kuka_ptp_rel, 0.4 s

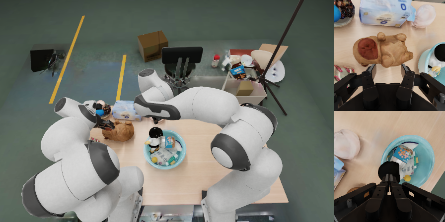R joints 21 6 23 -120 0 115 57, 367 109 228, -16 -10 -98, -83 -53 18, 1. L joints 18 -23 15 -161 -24 134 8, 335 376 188, 18 -34 -92, -10 -94 33, 53. Camera -163 33 1147, 55 2 -84, 5 -100 1

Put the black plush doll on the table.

R: PTP_REL {A1 0.45, A2 1.26, A3 0.37, A4 1.06, A5 -0.42, A6 0.35, A7 -0.25}
R: GRIP(53.6)
L: GRIP(52.9)
